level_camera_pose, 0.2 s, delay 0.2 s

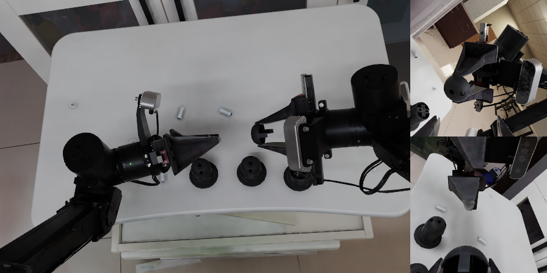R 1 690 310, -95 29 12, -7 -55 83, 35. L -82 670 295, 97 -4 23, 8 -86 -50, 49. Camera 849, -12 90 41, 99 13 0
R500672328405529512493445583035 L479668324597496523508414450049

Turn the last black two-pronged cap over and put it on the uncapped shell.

R495665326401500514512444582000 L480667324597496523508414450050
